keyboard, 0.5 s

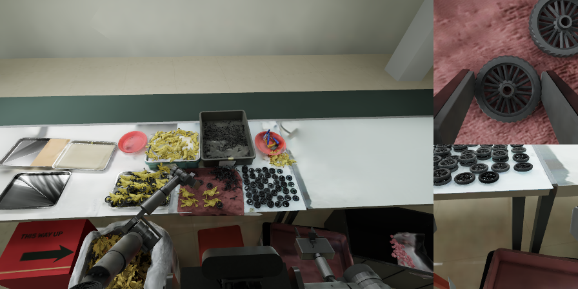R 459 1138 490, -3 37 93, 100 3 2, 80. L -138 1197 803, 21 91 36, 86 0 -50, 39. Camera 1214, 1 72 69, 100 -1 0

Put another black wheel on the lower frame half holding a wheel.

L> d13 r33 s25 e5 j1 x5
